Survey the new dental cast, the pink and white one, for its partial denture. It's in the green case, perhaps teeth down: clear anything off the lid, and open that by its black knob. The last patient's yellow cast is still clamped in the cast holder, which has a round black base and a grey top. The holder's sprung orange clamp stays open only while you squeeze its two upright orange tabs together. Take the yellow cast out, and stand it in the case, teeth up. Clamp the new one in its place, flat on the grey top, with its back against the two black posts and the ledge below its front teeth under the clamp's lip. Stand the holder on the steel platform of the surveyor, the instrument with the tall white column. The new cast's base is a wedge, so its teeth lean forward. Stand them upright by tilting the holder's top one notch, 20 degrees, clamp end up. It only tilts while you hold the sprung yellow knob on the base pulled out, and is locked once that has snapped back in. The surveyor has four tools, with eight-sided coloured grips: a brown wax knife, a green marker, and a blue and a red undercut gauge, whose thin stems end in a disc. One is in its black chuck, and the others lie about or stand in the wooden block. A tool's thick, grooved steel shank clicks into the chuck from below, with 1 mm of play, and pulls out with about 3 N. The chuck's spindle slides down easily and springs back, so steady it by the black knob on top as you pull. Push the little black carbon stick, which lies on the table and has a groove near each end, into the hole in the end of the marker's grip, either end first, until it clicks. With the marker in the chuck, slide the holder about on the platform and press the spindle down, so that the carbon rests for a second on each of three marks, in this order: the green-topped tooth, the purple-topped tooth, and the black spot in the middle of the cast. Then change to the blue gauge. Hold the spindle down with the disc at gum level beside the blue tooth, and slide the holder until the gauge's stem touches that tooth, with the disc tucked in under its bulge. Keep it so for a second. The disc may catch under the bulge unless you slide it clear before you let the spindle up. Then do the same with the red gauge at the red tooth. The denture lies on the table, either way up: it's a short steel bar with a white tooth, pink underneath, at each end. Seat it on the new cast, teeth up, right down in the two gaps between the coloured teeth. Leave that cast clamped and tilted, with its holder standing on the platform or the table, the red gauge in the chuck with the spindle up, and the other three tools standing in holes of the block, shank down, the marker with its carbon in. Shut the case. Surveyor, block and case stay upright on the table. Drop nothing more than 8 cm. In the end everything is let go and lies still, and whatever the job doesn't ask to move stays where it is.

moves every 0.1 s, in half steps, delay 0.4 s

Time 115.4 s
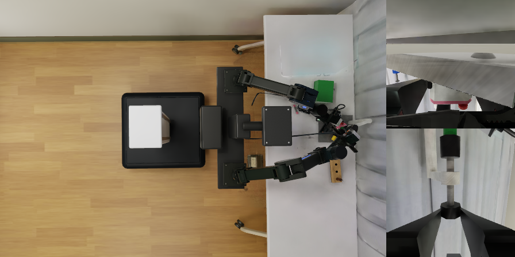C588 R706930261572518567432500573028 L712983259582512444556500583068

L502500503
hold
hold
hold
L502500503
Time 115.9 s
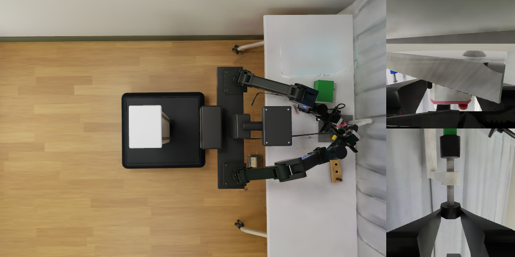C588 R706930261572518567432499573028 L712983260583513445555500583068

L504500505
R500504500 L504500505
R500510500
R500514500
R500516500
R500510500
R500504500
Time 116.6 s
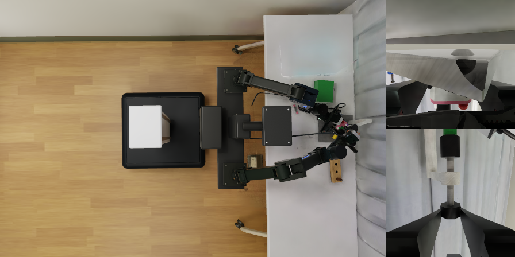C588 R706931261572517567432499573028 L713983261583513446554500584068

R500504500
R500504500
R500504500
R500504500
R500504500
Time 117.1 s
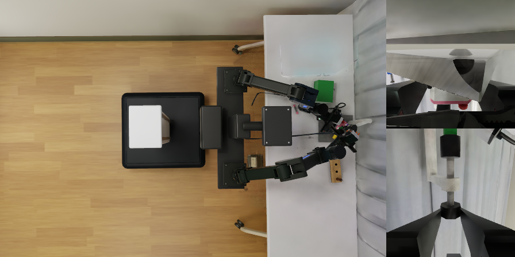C588 R706932261572517567432500573028 L713983261583513446554500584068

R500504500
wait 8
R499490498
R499478498
R499480498 L484500492
R499486498 L470500485
R499492498 L463500479
R499492498 L463500473
R499492498 L466500471501506502490
R499492498 L476500473501508502490
R499492498 L476500473500508500490
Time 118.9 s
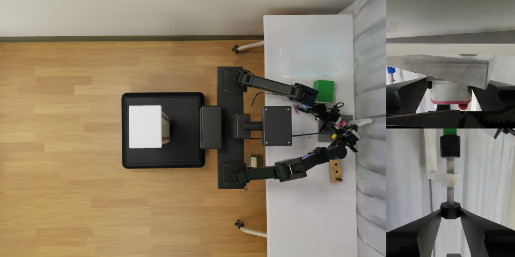C588 R706931261572518567432500573028 L711983262585512448552500585068

R500494500 L476500473498508501490
L472500471500508503490
L474500470501510502490
L474502470501510502490
L476500473501510502490
